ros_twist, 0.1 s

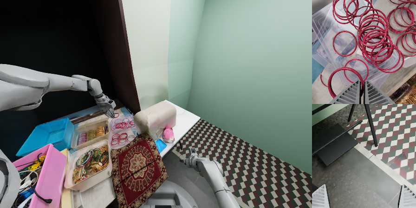R 430 -236 -200, 48 -2 -88, 0 -100 2, 119. L 634 429 129, 17 -5 -98, -94 29 -18, 5. Base. Camera 48 26 651, 84 2 -55, 1 -100 -2

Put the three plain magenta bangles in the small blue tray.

right_twist: {linear: {x: 0.000, y: 0.000, z: 0.000}, angular: {x: 0.00, y: 0.00, z: 0.00}}
right_gripper: {position: 0.119}
left_twist: {linear: {x: -0.007, y: -0.040, z: 0.009}, angular: {x: -0.12, y: 0.00, z: 0.20}}
left_gripper: {position: 0.002}
cmd_vel: {linear: {x: 0.000, y: 0.000}, angular: {z: 0.00}}
